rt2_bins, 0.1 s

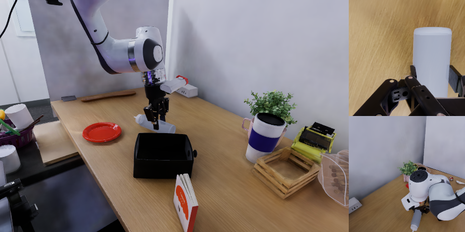R 652 207 35, 7 -19 -98, -94 -34 0, 47. Camera 246 -275 399, 63 63 -45, 74 -67 9

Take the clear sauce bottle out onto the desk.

0 128 128 128 128 128 128 231
